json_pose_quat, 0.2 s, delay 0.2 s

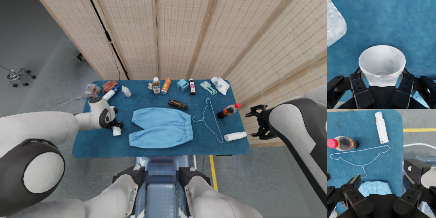R 355 -432 365, -1 2 -100, -100 2 1, 85. L 385 368 36, -31 -3 -95, 13 -99 -1, 63. Camera 231 -3 853, 38 0 -93, 2 -100 1
{"right": {"position": [0.355, -0.432, 0.365], "rotation": [0.004, -0.700, 0.714, 0.008], "gripper": 0.085}, "left": {"position": [0.385, 0.368, 0.036], "rotation": [0.004, 0.985, 0.066, -0.157], "gripper": 0.063}}

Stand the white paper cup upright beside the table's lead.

{"left": {"position": [0.425, 0.367, 0.054], "rotation": [-0.001, 0.996, 0.032, 0.088], "gripper": 0.064}}
